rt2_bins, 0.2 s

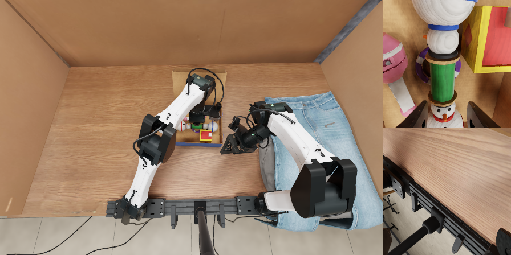R 200 -118 154, -29 64 -72, 13 -71 -69, 80. L 363 4 82, -13 2 -99, -99 6 13, 33. Camera 43 25 826, 36 0 -93, -3 -100 -1

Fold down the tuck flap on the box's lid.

0 128 128 128 128 128 128 32 131 128 165 122 108 127 166
